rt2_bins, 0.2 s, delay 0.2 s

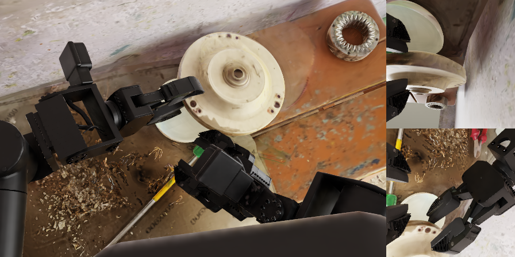R 275 -39 85, 64 31 -70, 53 -84 11, 35. L 372 -71 77, 7 -80 -60, 6 -59 80, 40. Camera 153 6 891, 20 -8 -98, -36 -93 0

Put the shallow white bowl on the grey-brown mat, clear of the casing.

0 128 128 128 128 128 128 150 128 125 134 132 129 129 226
